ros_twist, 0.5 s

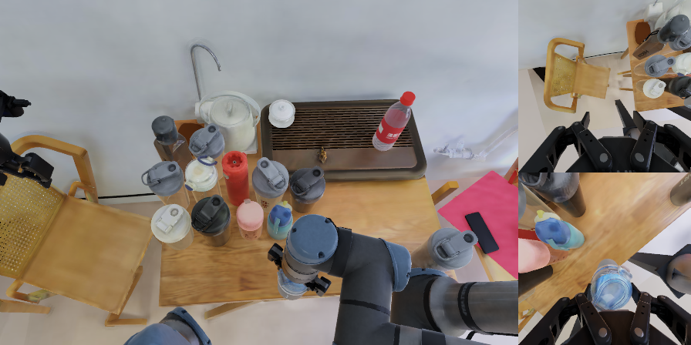R 216 -83 145, 0 0 -100, -65 -76 0, 77. L 397 447 354, 0 1 -100, -14 -99 -1, 87. Camera 63 13 997, 45 -3 -89, -7 -100 0

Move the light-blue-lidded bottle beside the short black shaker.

right_twist: {linear: {x: 0.000, y: 0.000, z: 0.000}, angular: {x: 0.00, y: 0.00, z: 0.00}}
right_gripper: {position: 0.037}
left_twist: {linear: {x: 0.000, y: 0.000, z: 0.000}, angular: {x: 0.00, y: 0.00, z: 0.00}}
left_gripper: {position: 0.087}
